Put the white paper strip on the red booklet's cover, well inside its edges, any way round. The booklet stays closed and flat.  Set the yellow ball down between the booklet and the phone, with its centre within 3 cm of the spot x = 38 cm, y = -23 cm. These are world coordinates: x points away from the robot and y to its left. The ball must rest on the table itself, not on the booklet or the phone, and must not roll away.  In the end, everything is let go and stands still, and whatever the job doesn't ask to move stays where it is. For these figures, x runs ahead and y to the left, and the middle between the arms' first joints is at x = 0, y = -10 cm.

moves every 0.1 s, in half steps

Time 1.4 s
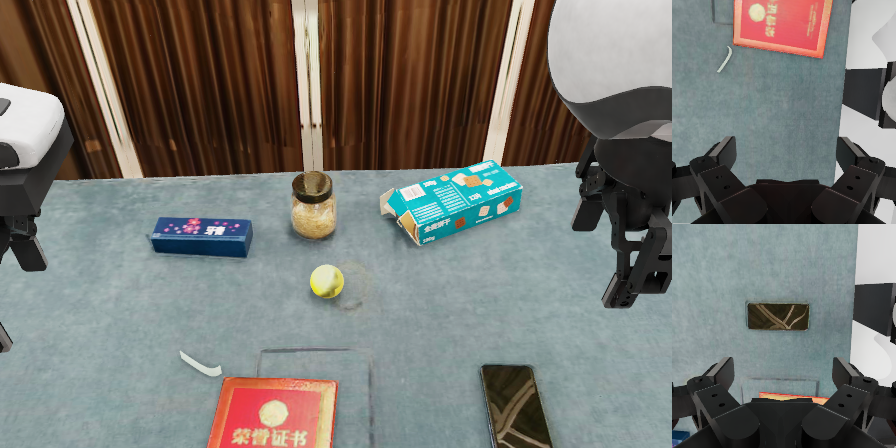C542 R555596343497600502500502400085e559513223 L428598334501600497506497400085e434513218

L506512511500506500495
L512522523500512500495
L522544541500520500491
L530564552500528500494
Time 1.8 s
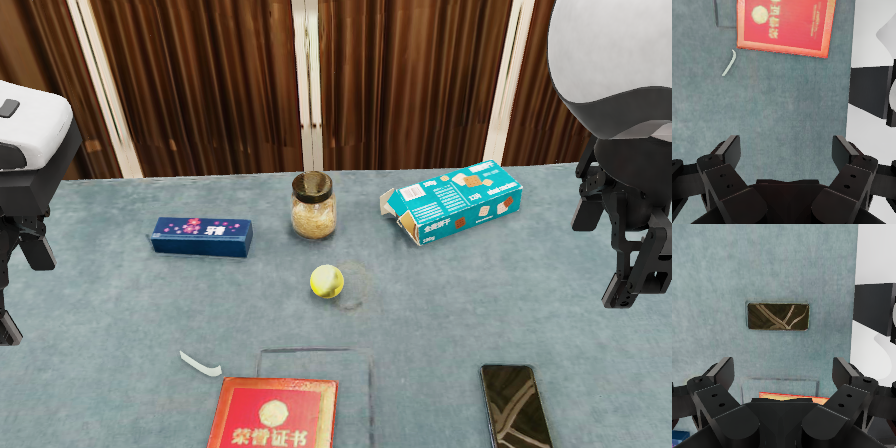C542 R555596343497600502500502400085e559513223 L429600338501600499501499400076e433512221

L530566549497526500500
L530574552497526500495
L530578555497526500495
L532578559497526500500
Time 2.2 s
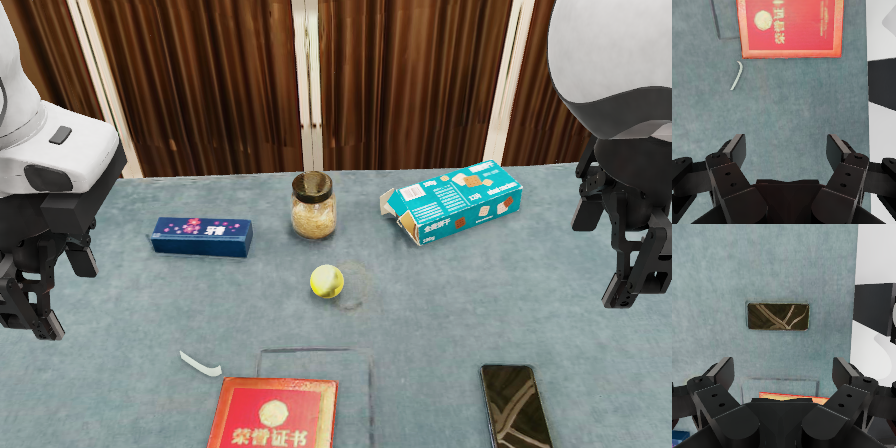C542 R555596343497600502500502400085e559513223 L433609345500600500489500401069e432508231

L532584559497526500495
L533586561497526500495
L532586562497526500500
L530588561497528500494
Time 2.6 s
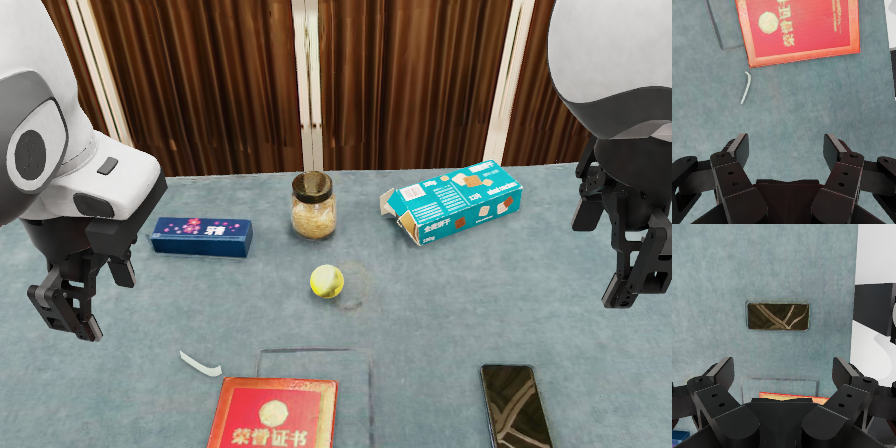C542 R555596343497600502500502400085e559513223 L437620352500600501477501403063e432505245

L529592559497528500494
L529592556497526500500
L527596552497528500495
L526600551497528500495
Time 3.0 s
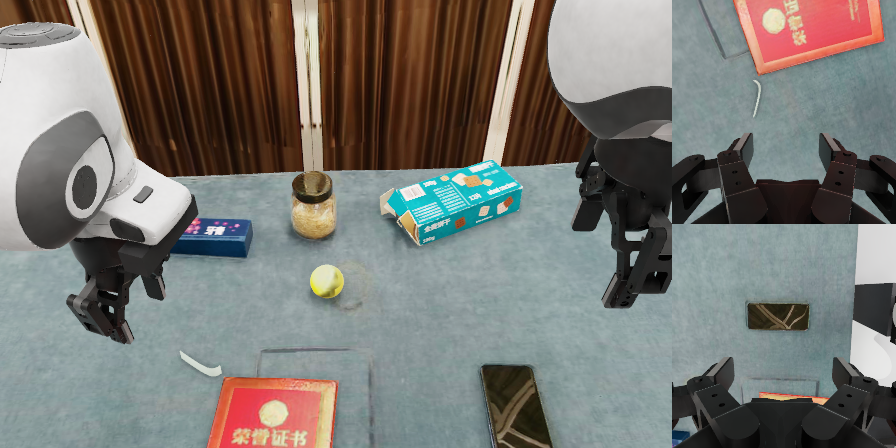C542 R555596343497600502500502400085e559513223 L440631358500600501466501406057e433505258

L524596546497526500500
L520594542497528500495
L517588537497528500495
L514578531497526500500
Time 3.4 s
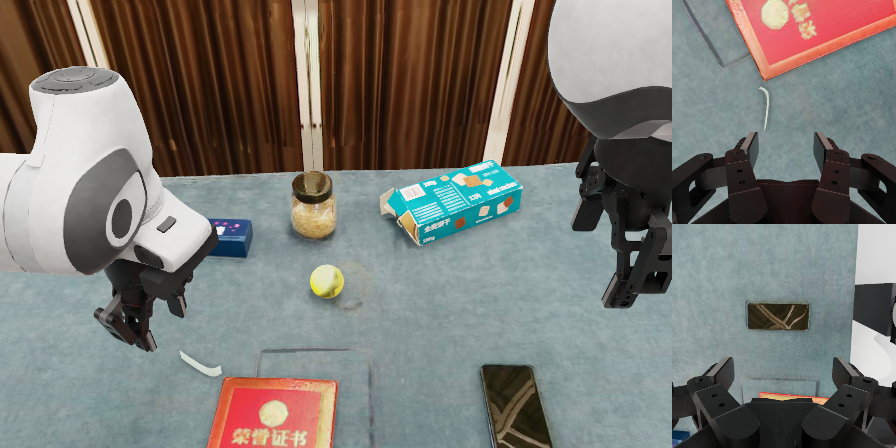C542 R555596343497600502500502400085e559513223 L443643364500600501454501411048e434507272

L512558523497518500500
L510550518497516500500
L509542517500514500500
L509538514500512500500
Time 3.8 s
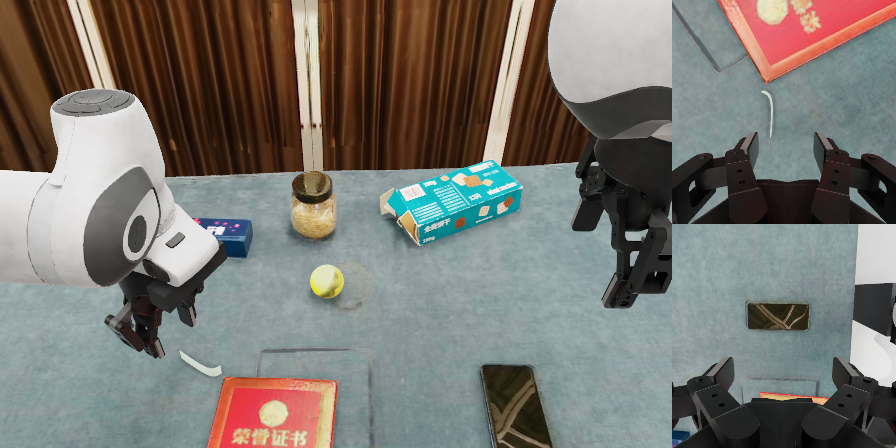C542 R555596343497600502500502400085e559513223 L444650366500600500447500415048e435510280

L507536513500510500500
L507534510500510500500
L507534510500508500500
L506534508499506501500
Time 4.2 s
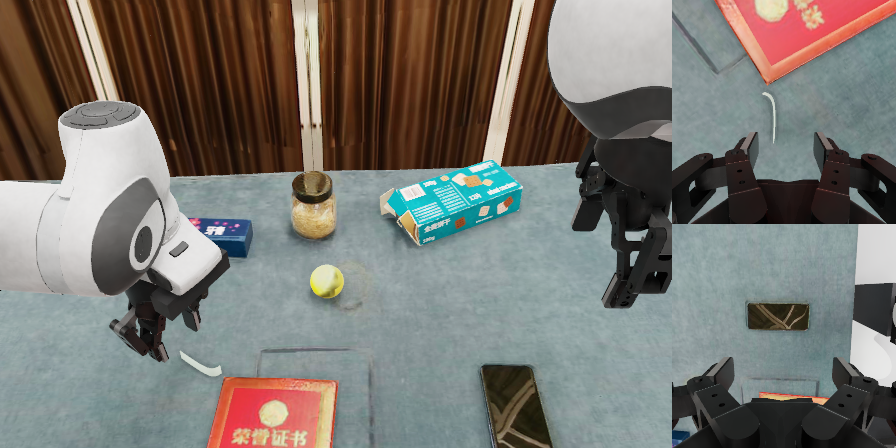C542 R555596343497600502500502400085e559513223 L444653367500600500445500417048e436511283

L506534508
L506528508
L503522508
L503516508
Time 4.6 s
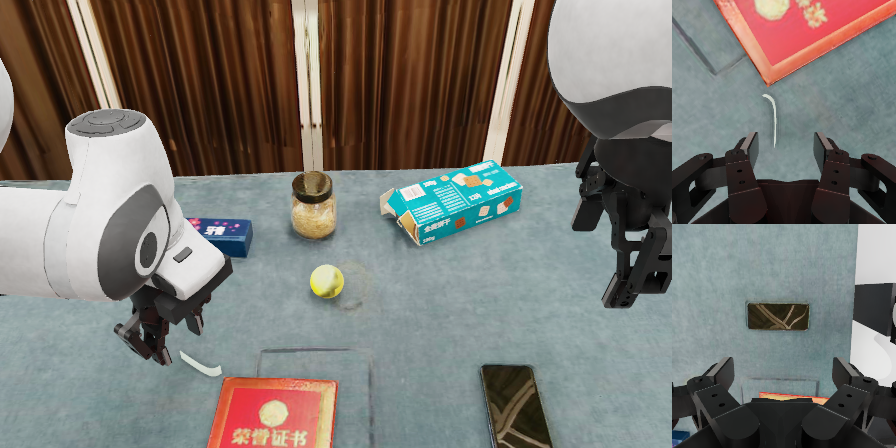C542 R555596343497600502500502400085e559513223 L445656367500600500444500417048e436512286

L503512506
L503512506
L501512504
L501512504
L501512504
L501512504
L503512503
L503512503
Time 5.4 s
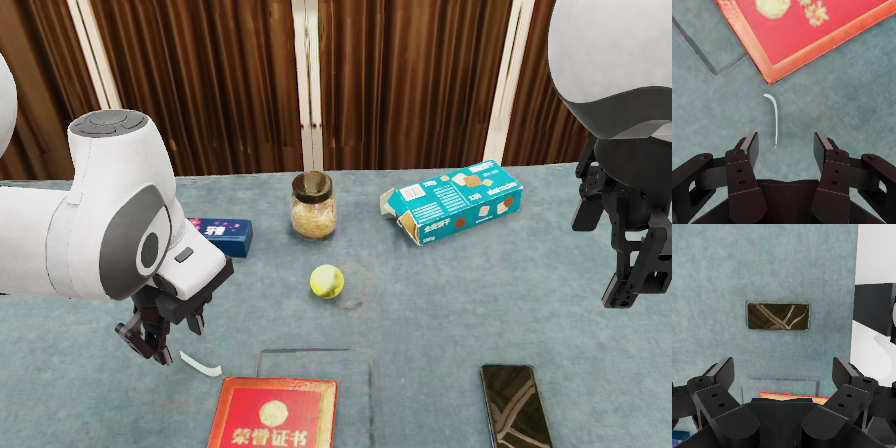C542 R555596343497600502500502400085e559513223 L445657367500600500444500417048e436512286

L503508503
L500506503
L500504503
hold
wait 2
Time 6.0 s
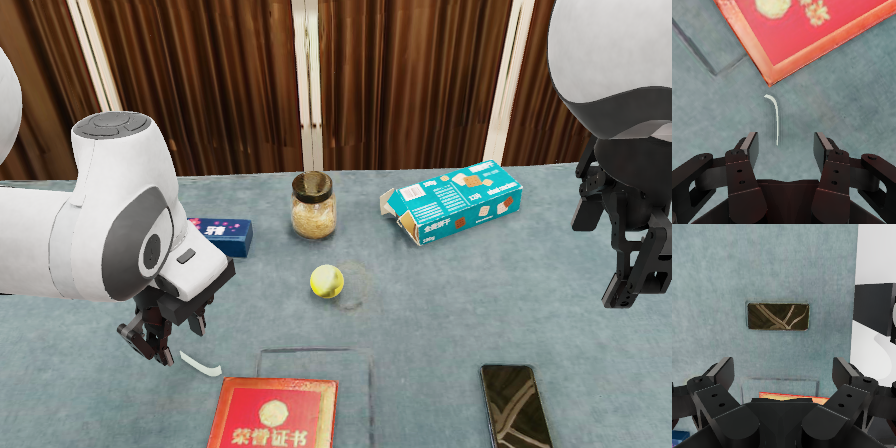C542 R555596343497600502500502400085e559513223 L445657368500600500443500418048e436512287

hold
hold
hold
hold
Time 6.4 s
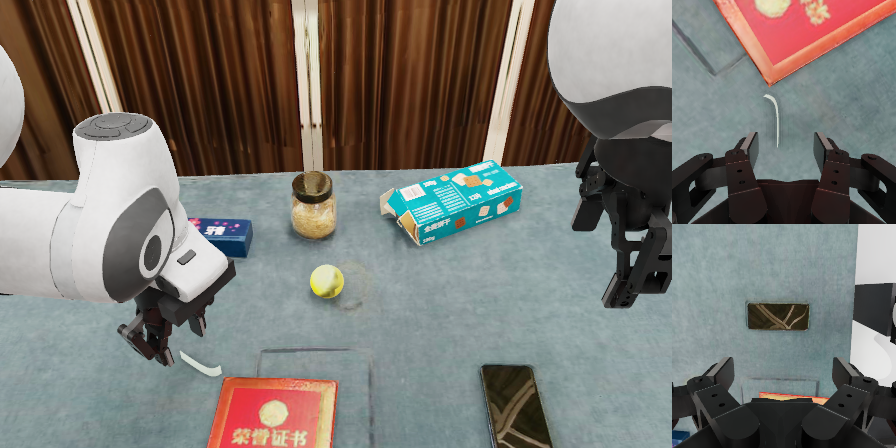C542 R555596343497600502500502400085e559513223 L445658368500600500443499418048e436513288

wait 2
L503516506
L507532513
L509550514500498500500
L510562515
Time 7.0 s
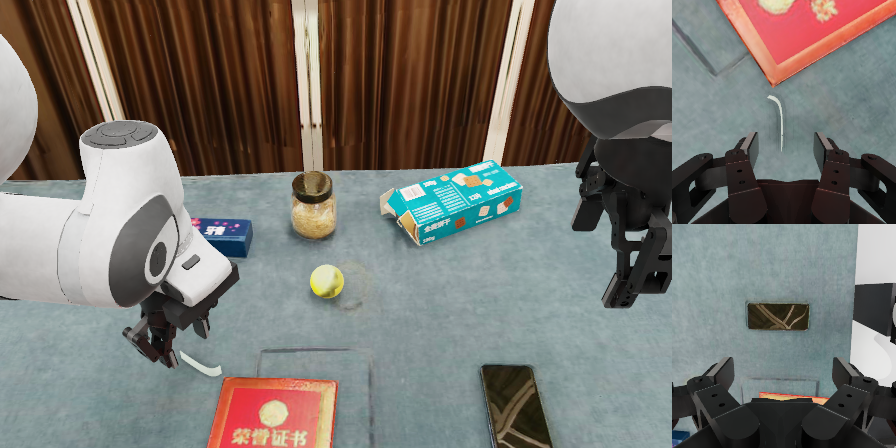C542 R555596343497600502500502400085e559513223 L446661369500600500443500418048e437514291

L506562511
L503556508
L501542507
L500530506
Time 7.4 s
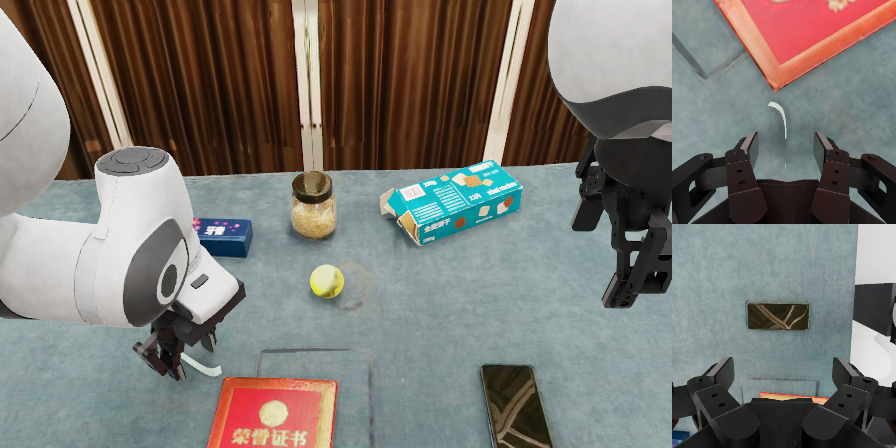C542 R555596343497600502500502400085e559513223 L447669370500600500442500418048e438518298

L500516506500494500460
L500506503500494500460
L500502503500494500460
L500500503500494500465
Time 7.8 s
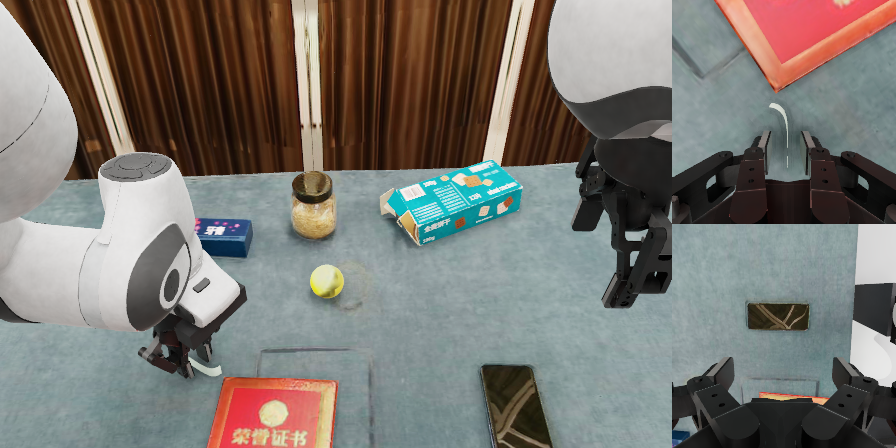C542 R555596343497600502500502400085e559513223 L447671370500600499442499418021e438520300

L500500503500494500474
L499500501500494500484
L500500500500494500493
hold
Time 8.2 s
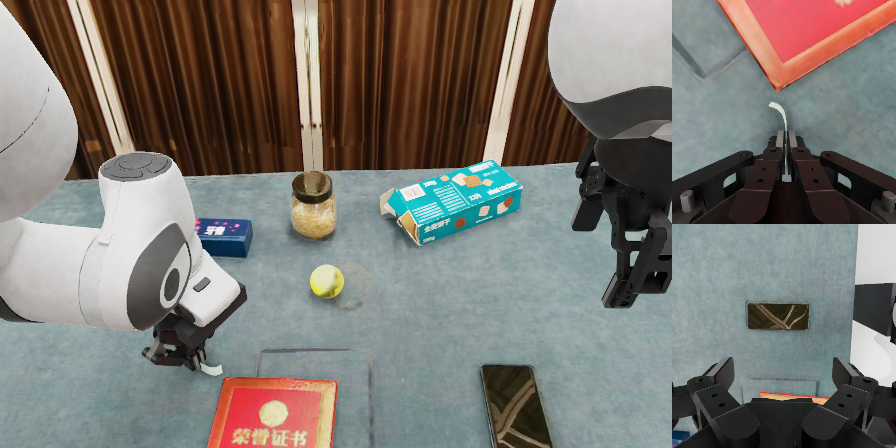C542 R555596343497600502500502400085e559513223 L447671370500600500442500418002e438520300

L500488500
L500474500
L500456500
L500436497
L499432493
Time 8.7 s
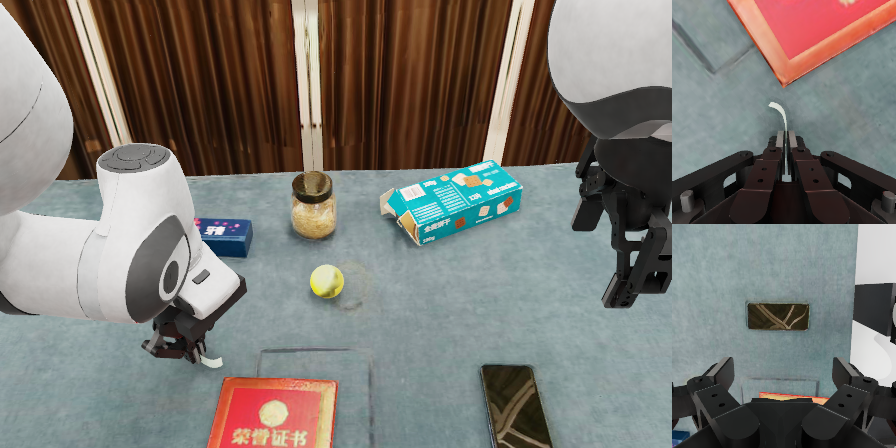C542 R555596343497600502500502400085e559513223 L447668372500600501442501418002e438518298

L498434487
L498448484
L497462480497494500498
L498474479496496499498
